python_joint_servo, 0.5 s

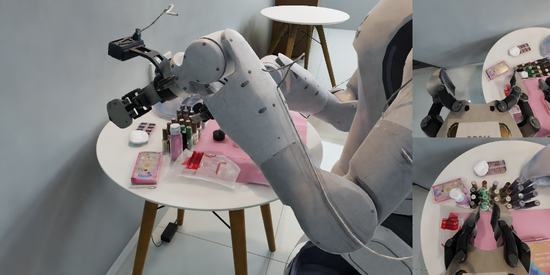R joints -69 -95 49 -99 -106 36 79, 509 16 105, 79 3 -61, 5 -100 1, 24. L joints 62 -61 -77 -111 59 14 -75, 563 255 233, 81 -9 -57, -13 -99 -3, 126. Camera 183 820 554, 30 -81 -51, -94 -35 1
right.servo_j([-1.197, -1.662, 0.854, -1.733, -1.850, 0.624, 1.371])
right.gripper.move(0.024)
left.servo_j([1.089, -1.069, -1.352, -1.942, 1.035, 0.241, -1.316])
left.gripper.move(0.126)

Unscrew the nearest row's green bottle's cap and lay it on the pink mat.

right.servo_j([-1.204, -1.668, 0.861, -1.732, -1.850, 0.623, 1.368])
right.gripper.move(0.023)
